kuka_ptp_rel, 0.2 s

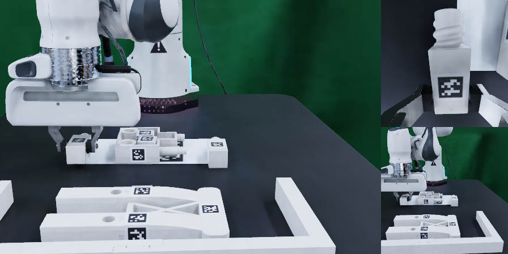R joints -17 24 -1 -153 10 178 21, 368 -140 37, 0 0 -100, 9 100 0, 30. Camera 1068 -26 277, -95 9 -29, 9 100 0

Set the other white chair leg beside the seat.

PTP_REL {A1 0.05, A2 0.06, A3 0.02, A4 -0.01, A5 0.11, A6 0.05, A7 -0.05}
GRIP(0.0)
